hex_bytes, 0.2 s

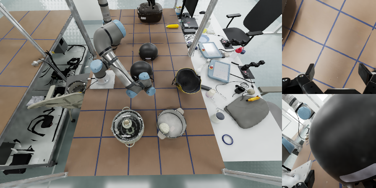R -58 911 712, -43 42 80, 74 67 5, 88. L 115 649 1544, 15 99 6, 44 -1 -90, 87. Camera 993, -1 87 49, 100 1 0

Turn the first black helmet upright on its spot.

72B8817E5763699649011800800800800800800011
